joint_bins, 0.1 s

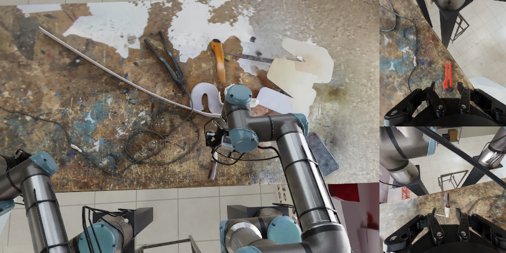R joints 93 -93 122 -94 -83 14, 286 -119 127, -44 11 -89, 23 97 1, 58. L joints 121 -101 131 -121 -90 -23, 248 600 136, 2 1 -100, -81 58 -1, 67. Camera 150 3 1333, 19 -1 -98, -3 -100 0

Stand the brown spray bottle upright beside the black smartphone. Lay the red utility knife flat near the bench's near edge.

128 128 129 126 128 129 168 128 129 129 126 128 127 193
